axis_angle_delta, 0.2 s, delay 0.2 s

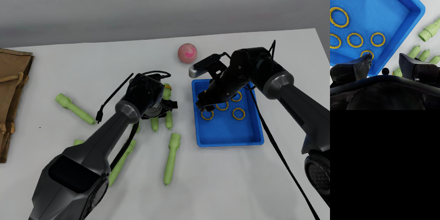R 451 -137 99, 6 20 -98, -49 86 14, 53. L 461 25 16, 13 -2 -99, -3 100 -3, 24. Camera 166 18 747, 38 -4 -92, -8 -100 0

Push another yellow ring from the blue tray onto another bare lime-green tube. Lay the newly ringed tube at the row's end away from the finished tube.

right position: 2.9 -6.2 -2.2; rotation: -0.91 -0.08 -0.40 10.2; gripper: 5.2
left position: -0.4 1.8 2.6; rotation: 0.08 -0.87 -0.49 2.5; gripper: 4.2
